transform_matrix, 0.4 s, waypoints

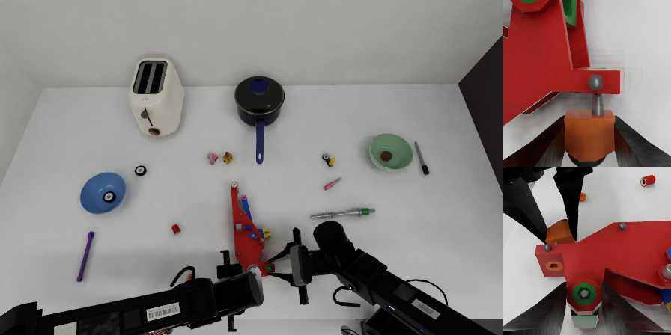R 146 -45 57, -3 87 -50, 100 3 -1, 26. L 112 42 35, 26 -22 -94, -96 -8 -25, 31. Camera 56 -1 805, 44 1 -90, 0 -100 -1
right matrix: -0.007 0.999 -0.034 0.146 0.496 0.033 0.868 -0.045 0.869 -0.011 -0.496 0.057; gripper: 0.026
left matrix: 0.023 -0.965 0.262 0.112 -0.971 -0.085 -0.225 0.042 0.239 -0.250 -0.938 0.035; gripper: 0.031

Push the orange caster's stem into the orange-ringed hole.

right matrix: -0.018 0.999 -0.034 0.145 0.490 0.038 0.871 -0.044 0.871 -0.001 -0.491 0.057; gripper: 0.000
left matrix: 0.023 -0.962 0.271 0.112 -0.971 -0.087 -0.224 0.037 0.239 -0.258 -0.936 0.035; gripper: 0.000
